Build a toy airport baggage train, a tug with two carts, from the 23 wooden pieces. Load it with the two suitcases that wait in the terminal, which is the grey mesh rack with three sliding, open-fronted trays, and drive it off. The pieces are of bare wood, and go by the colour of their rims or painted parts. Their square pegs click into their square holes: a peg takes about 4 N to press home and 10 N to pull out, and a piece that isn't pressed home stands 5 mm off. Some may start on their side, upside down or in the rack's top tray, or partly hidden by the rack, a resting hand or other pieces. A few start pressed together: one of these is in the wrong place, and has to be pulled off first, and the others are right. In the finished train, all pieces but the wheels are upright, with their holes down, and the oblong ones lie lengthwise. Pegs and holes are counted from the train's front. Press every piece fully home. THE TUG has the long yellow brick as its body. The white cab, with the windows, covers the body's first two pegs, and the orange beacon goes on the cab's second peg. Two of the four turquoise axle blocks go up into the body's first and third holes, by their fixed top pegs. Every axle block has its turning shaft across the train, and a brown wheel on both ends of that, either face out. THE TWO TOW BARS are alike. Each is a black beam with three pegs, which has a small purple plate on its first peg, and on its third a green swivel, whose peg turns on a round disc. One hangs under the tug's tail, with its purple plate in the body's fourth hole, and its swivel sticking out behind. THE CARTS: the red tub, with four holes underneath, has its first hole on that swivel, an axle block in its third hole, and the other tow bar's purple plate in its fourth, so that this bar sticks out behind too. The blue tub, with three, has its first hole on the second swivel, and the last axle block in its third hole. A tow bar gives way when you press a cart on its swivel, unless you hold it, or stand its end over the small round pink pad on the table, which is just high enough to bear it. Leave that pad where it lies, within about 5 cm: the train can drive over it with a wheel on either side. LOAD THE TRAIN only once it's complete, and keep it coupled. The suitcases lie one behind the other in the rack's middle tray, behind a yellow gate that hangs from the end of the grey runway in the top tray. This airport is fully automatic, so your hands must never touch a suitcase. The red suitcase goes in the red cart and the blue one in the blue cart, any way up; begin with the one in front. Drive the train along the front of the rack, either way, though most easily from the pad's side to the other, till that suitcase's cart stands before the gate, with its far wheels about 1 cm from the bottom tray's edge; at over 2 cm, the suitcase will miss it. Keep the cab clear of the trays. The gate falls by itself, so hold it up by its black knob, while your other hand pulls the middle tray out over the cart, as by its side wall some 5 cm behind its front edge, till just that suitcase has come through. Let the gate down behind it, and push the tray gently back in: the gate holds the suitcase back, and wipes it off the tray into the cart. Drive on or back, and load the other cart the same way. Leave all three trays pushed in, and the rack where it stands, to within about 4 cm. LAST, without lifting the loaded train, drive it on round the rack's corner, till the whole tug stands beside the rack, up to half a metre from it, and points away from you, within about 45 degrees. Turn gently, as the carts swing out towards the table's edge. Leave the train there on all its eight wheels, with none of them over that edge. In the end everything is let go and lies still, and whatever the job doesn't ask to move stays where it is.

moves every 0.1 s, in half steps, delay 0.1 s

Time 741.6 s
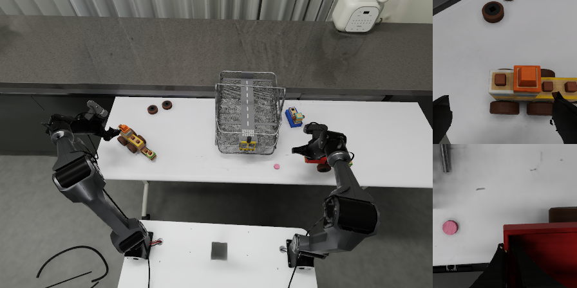C558 R586705361502596529600500495004 L389696393533578554579509439084

R497510486493500502497 L507496498
R497508486493500502497 L507496498
R498508487493500502497 L506496497
R498508487493500502497 L504496498
R498508487493500502497 L511508503497502497500
R498506487493500502497 L519520507496502496500
R498508487493500502497 L523536511493502493500
R497506489493500502497 L526548514490502493500
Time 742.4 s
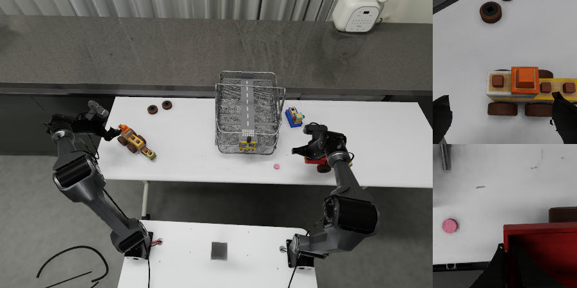C558 R586705360502596529600500495004 L390697393534578553578507438084

R498506490 L521542509491500495500
R498506490 L519538512494500494500
R500506492 L516532512
R498504493 L516530512
R498504493 L514526511497500497500
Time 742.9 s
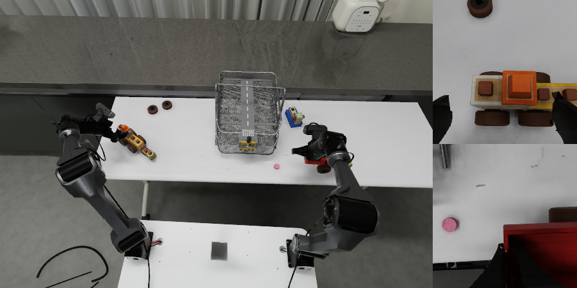C558 R586705360501596528600500495004 L393704395537579549578502437084

R500504492 L512518508
R498504493 L510516507
R498504493 L509514508
R498504493 L510516510
R498504493 L513516510
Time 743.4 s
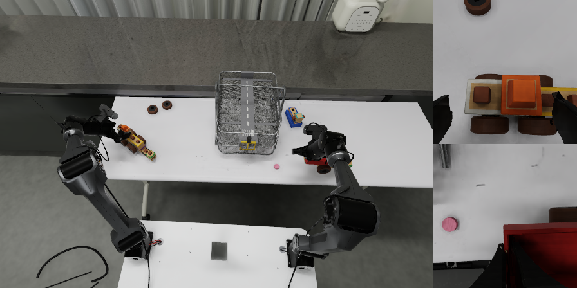C558 R586705360501596528600500495004 L395708397538579548578501438084

R498504493 L512514508
R498502493 L510510504
R500502494 L507506501
L506502500
L506502500
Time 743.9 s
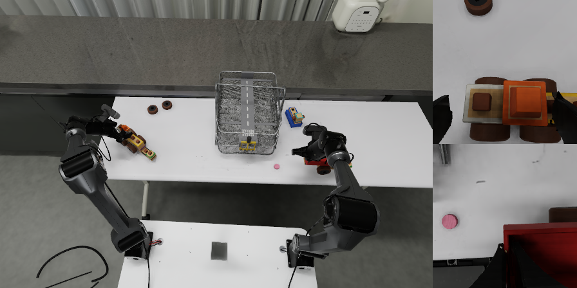C558 R586706359501597526600500495004 L395709399537579549579501438084

L506502500
L506502500
L506502500
L506502500
L504502498
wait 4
L500500500500500500465
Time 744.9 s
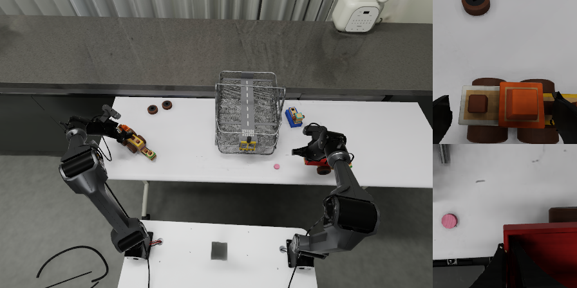C558 R586706359501597526600500495004 L396710398538579548578501438084

L500498500500500500465
L500498500500500500479
L500500500500500500487
L500500500500500500487
L500500500500500500487
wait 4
L500486500
L500472500
L503450500
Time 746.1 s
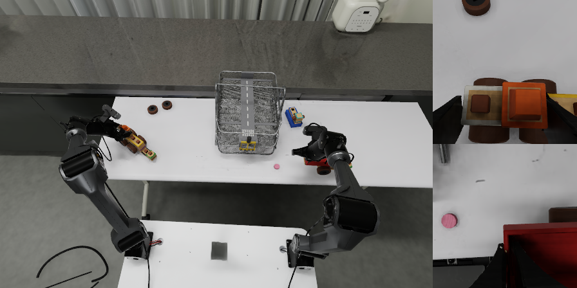C558 R586706359501597526600500495004 L396710398538579548578501438063

L507428498500502503490
L525400499506506511490
L544378500510510518490
L559364499516512524490
L565360496519510524490
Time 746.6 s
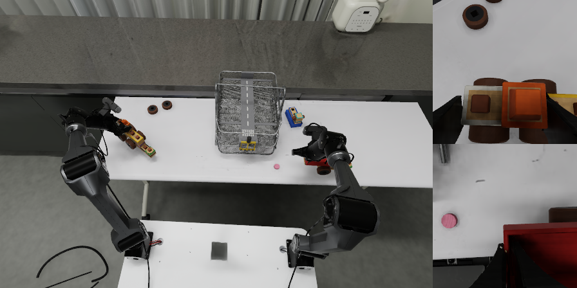C558 R586706359501597526600500495004 L400698399535581548576506435063

L562362490520508525490
L559364487523506525490
L555364483526504525490
L552364480526502525490
L549364475529502525490
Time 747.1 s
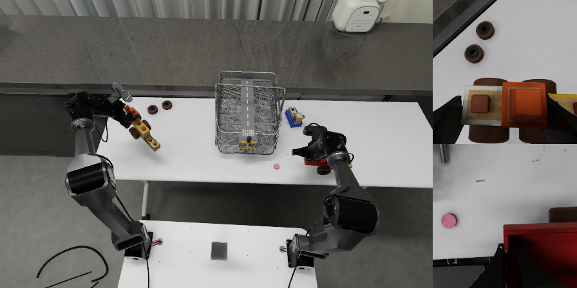C558 R586706359501597526600500495004 L415675396528580553567523430063

L546364472532500522490
L543366466533498520490
L539366465534496519490
L534366461539494517490
L530366457540494516490
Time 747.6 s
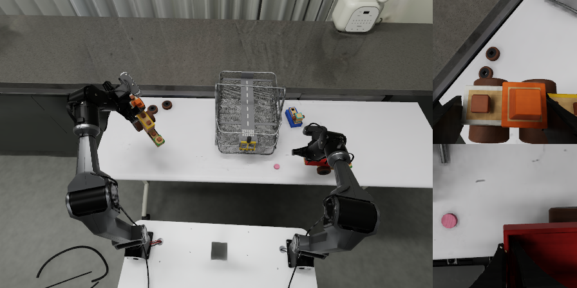C558 R586706359501597526600500495004 L427653387522575563560541431063

L526366453543494513490
L521366451544492512490
L519372451543492507490
L517376453543490505490
L530412474529490489490
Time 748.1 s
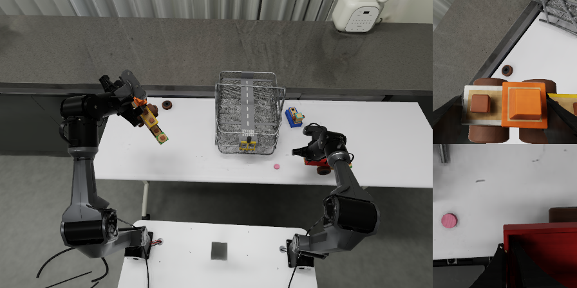C558 R586706359501597526600500495004 L437632373519563575555556439063

L544446498518490478490
L556476514506492467490
L561492523499492463490
L537490527502490474490
L544490526501490473490
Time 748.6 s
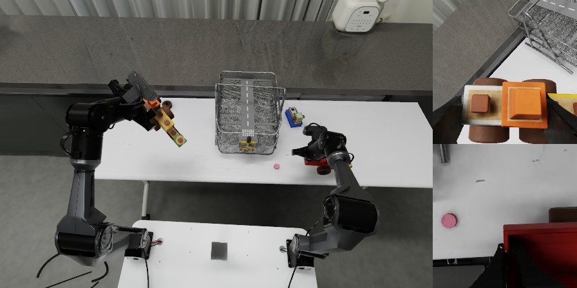C558 R586706359501597526600500495004 L450628366529561574564545438063

L554494527496492469490
L543494530499492475490
L549498530498490473490
L559504525494490469490
L546496530497490475490
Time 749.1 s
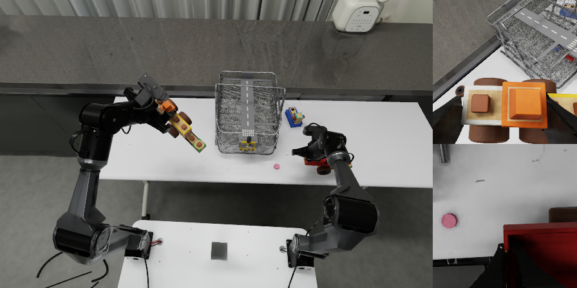C558 R586706359501597526600500495004 L461632363539563567570527434063

L550496528495490473490
L561498525492490470490
L553494526497490475490
L557496521494488472490
L564498517491488469490
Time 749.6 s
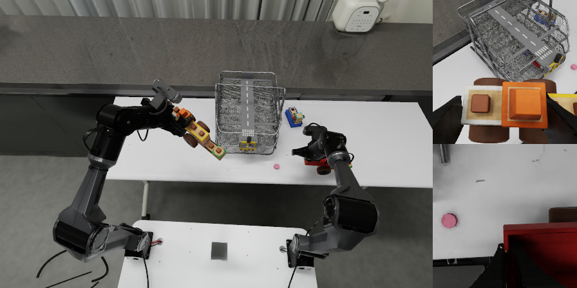C558 R586706359501597526600500495004 L472637359547567557574506432063

L554494521495488473490
L560496516492488473490
L565500510488488472490
L556496514492488476490
L560498510490488476490
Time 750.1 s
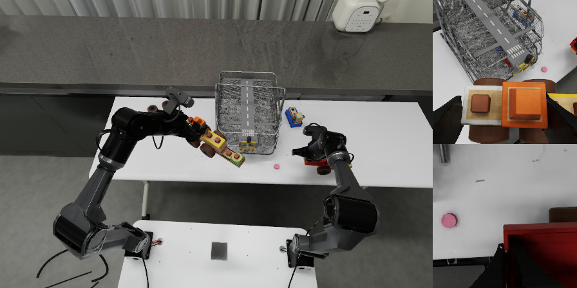C558 R586706359501597526600500495004 L484641353555569547575485435063

L565500504485488475490
L558496508488488478490
L561500503485486478490
L565502496482486475490
L558500500487486479490
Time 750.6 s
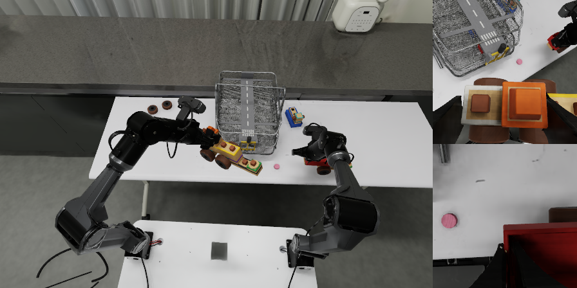C558 R586706359501597526600500495004 L494646345560572536575467442063

L561500494484486479490
L563502489481486479490
L558500494485486481490
L559502487483486481490
L563504480480486481490
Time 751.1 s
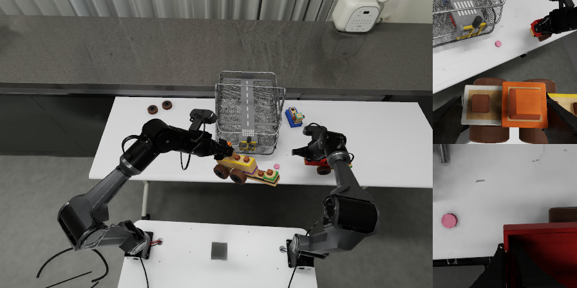C558 R586706359501597526600500495004 L503651335563574523574451454063

L556500487483486483490
L559508484480484486490
L562516482477482489490
L552510494486484489490
L544524526497480500490
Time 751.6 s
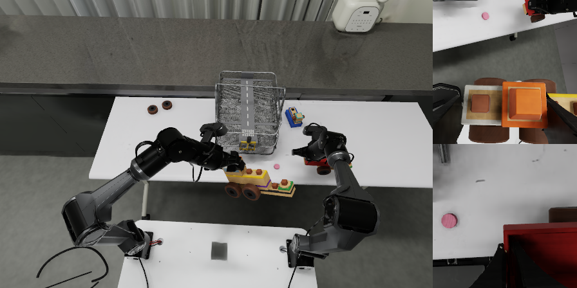C558 R586706359501597526600500495004 L511656324563577510576442471063

L541540556506478508490
L537538563510478510490
L534542571514478514490
L533542576520476516490
L531536571522478515490
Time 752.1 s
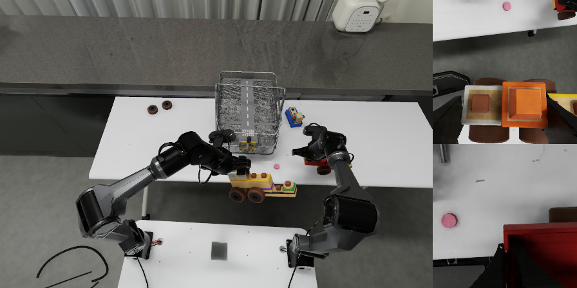C558 R586706359501597526600500495004 L514668328551585513585452479063

L529542574523478516490
L529546577527480518490
L526536572527482515490
L527536576532482516490
L527538579536482518490
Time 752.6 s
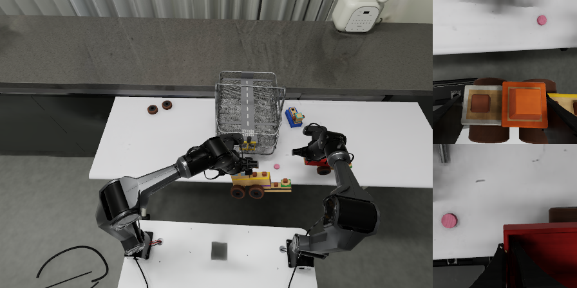C558 R586706359501597526600500495004 L517682335532592521595470488063

L524526573534484513490
L527528576539486515490
L530524578543486513490
L527510570540490510490
L526504569541492509490
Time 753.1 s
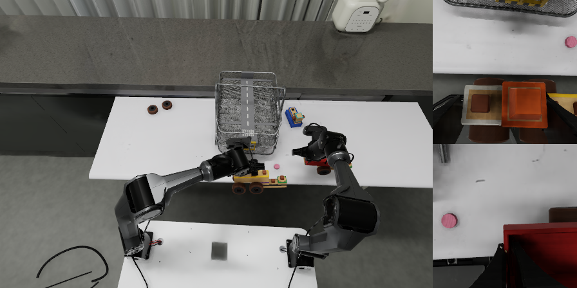C558 R586706359501597526600500495004 L520696342514593534599487496063

L526494566543496507490
L524490564543496505490
L521486559540498505490
L518476553537500502490
L517468552535502501490
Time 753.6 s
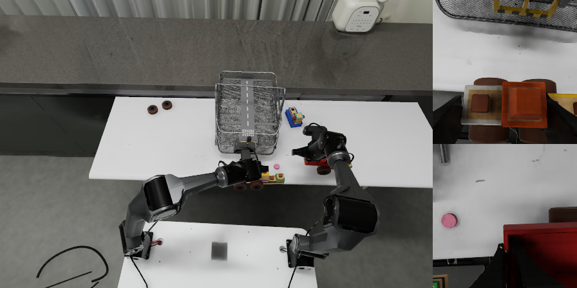C558 R586706359501597526600500495004 L523704347504589545600495500063

L517466552535502501490
L518464550535502501490
L518466550535502501490
L517464549534502502490
L514462549533504501490
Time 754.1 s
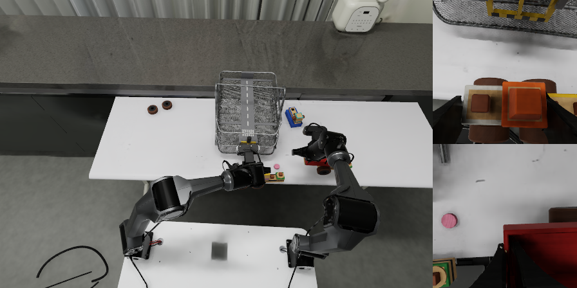C558 R586706359501597526600500495004 L525707349501586550600498501063

L510456545531504499490
L507452542528504499490
L507450542527506498490
L505450541527506498490
L505448541527506498490
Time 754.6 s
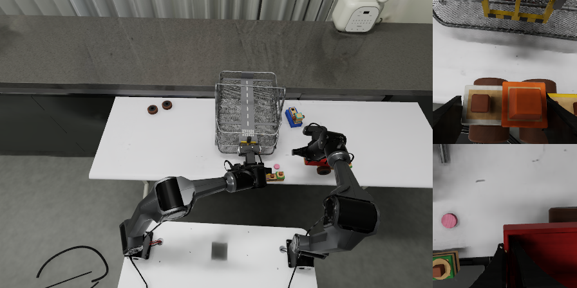C558 R586706359501597526600500495004 L526708350500585552600499502063

L505450541527506498490
L505450541525506499490
L505450541525506499490
L505450541525506499490
L505448541525506499490
L505448541525506499490
L502454538525504499490
L499458535524504501490
L501460534523504499490
L499460533521504501490
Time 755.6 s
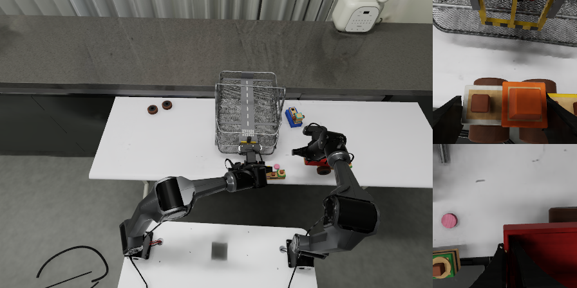C558 R586706359501597526600500495004 L527707351501584554600498502063

L501460531521504501490
L501460531521504501490
L501460531521504501490
L501460531521504501490
L501460531521504501490
L499464530518504501490
L499470524516504501490
L499476518513502501490
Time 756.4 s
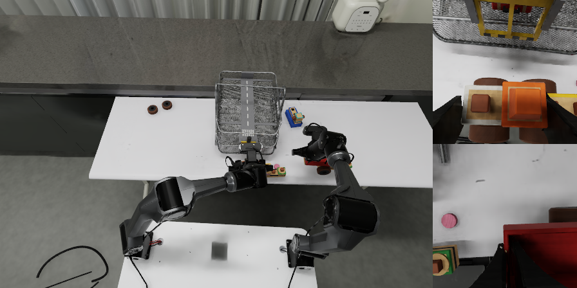C558 R586706359501597526600500495004 L527705353501582558600498501063

L499478516511502500490
L498480514508502500490
L498480514508502500490
L498480514508502500490
L496486524509502503490
L497490535509500503490
L497496541509500503490
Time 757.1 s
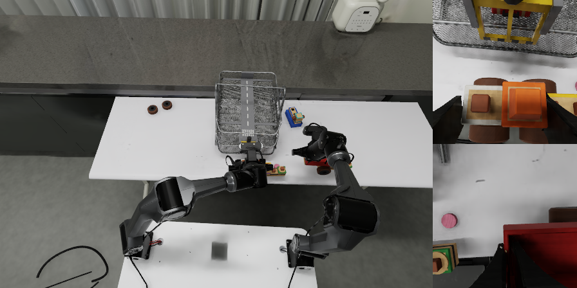C558 R586706359501597526600500495004 L527704353501581559600498501063

L495504543507500504490
L495508540507502507490
L499506535506504506490
L499504533507504504490
L501504531507504504490
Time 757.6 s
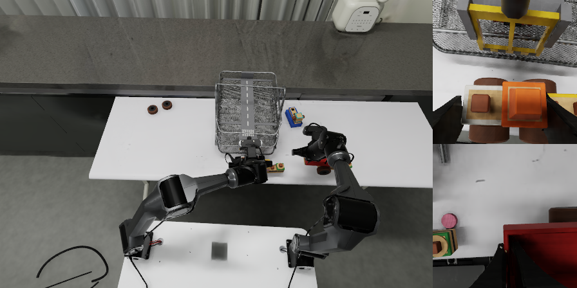C558 R586706359501597526600500495004 L527706358499581559600500502063

L499504530506502503490
L499502527506502503490
L499496524507502501490
L499494518507504501490
L500492517507504501490
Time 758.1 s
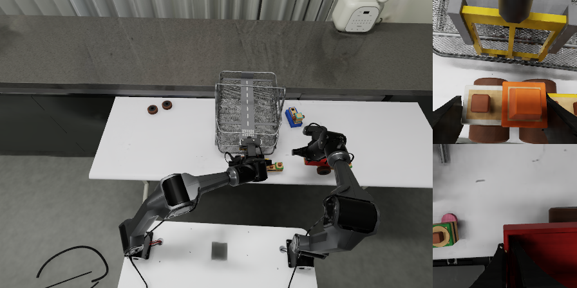C558 R586706359501597526600500495004 L527709360498581559600500502063

L499492516507504501490
L498492517506504503490
L498492517506502503490
L498492517507502504490
L496492516507502501490
L495492514506502503490
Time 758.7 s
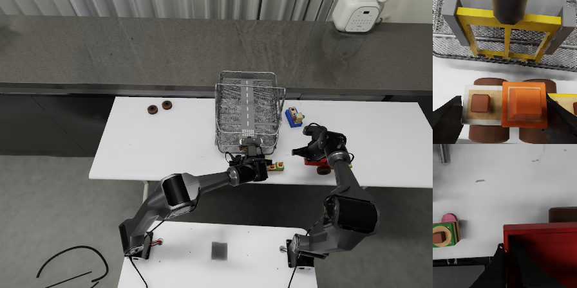C558 R586706359501597526600500495004 L528709360499581559600500502063

L495492514506502503490
L495490514506502503490
L495490514507502504490
L495490514507502504490
L495490514506502503490
L495490514506502503490
L495490514506502503490
L495490514506502503490
L495492514506502503490
L495492514506502503490
L497492511506502503490
L497492509506502503490
L497492509
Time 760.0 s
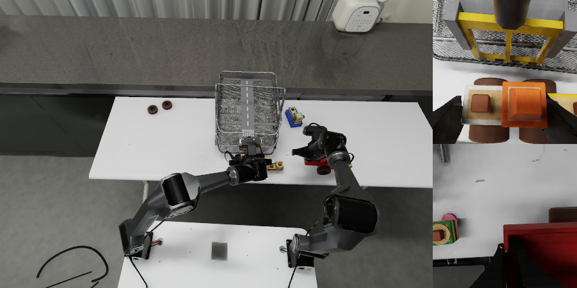C558 R586706359501597526600500495004 L527708361499581559600501501063

L497494509
L499494507
L499494507
L497496509
L497498511
L497500511
L497504511
L497506511
L499508510
L499508510
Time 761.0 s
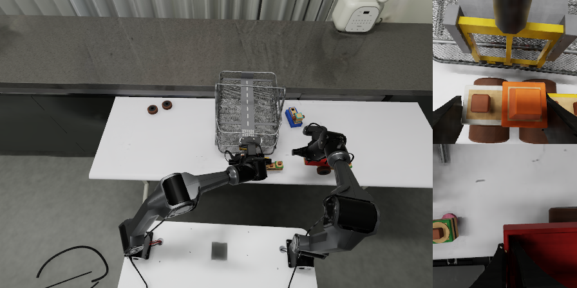C558 R586706359501597526600500495004 L527709361499580560600501501063

L497504509
L497502509
L497502509
L497502509
L499500507
L499502507
L499502507
L499500507
L499500507
L499500507
L497500509
L499500507
L497500506
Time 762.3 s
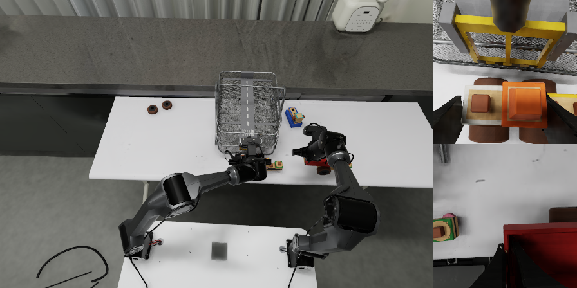C558 R586706359501597526600500495004 L527709362499580560600501500063

L497500506
L499502504
L499500504
L499500504
L497500506
L499500504
L499500504
L499500504
L499500504
L499500504
L499502504
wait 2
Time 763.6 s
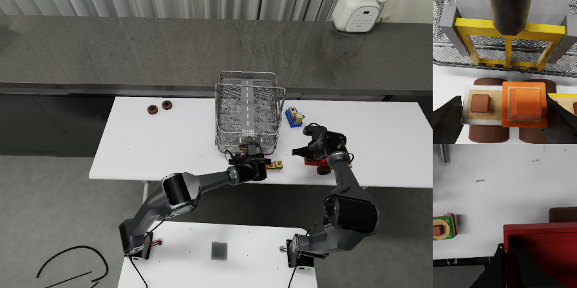C558 R586706359501597526600500495004 L527709362499579561600502500063

hold
hold
L499500501500500500522
L499500501500500500522
L500500500500500500515
hold
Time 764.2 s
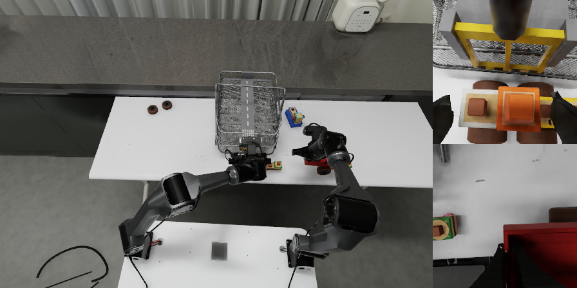C558 R586706359501597526600500495004 L527709363499579562600501500083

L498502496
L498502496
L498502496
L498502496
L498502496
L500492486
L501482476
L499468466
L499458458
R480500500500498500497 L488460458
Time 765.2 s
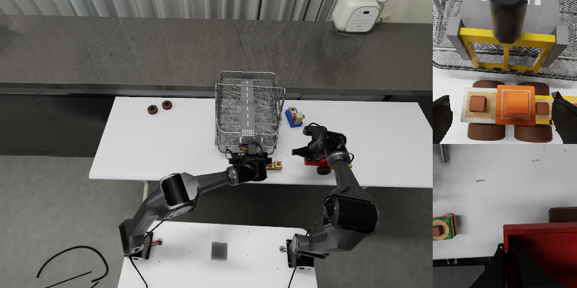C558 R586706359501597526600500495004 L528706361500578562600500500084

R460500501500496500497 L476466464
R433502497500494500497 L458484477
R419500495 L444500486494498506500
R435500496 L453510491494498506500
R436498494503498500497 L455510495
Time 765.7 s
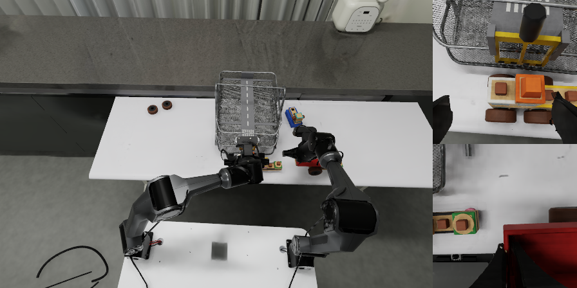C558 R576706358500597525600501499004 L522698357500578563600500500084

R432500490503496500497 L455510498
R442500492 L460510498
R447500491503496500497 L456510500
R455498493 L453510500
R469498495 L462512500
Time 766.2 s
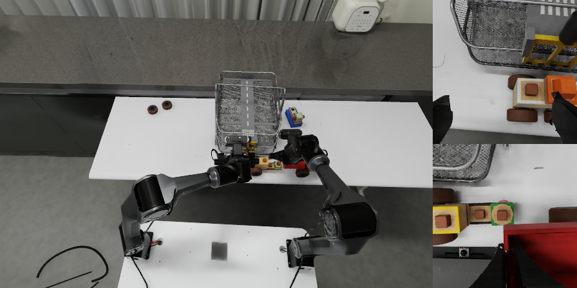C558 R563707355498597524600501501004 L513697357500579562600500501084

R484498499 L465512499
R496500502 L467514499
L467514499
L472514501
R502500504 L480516500
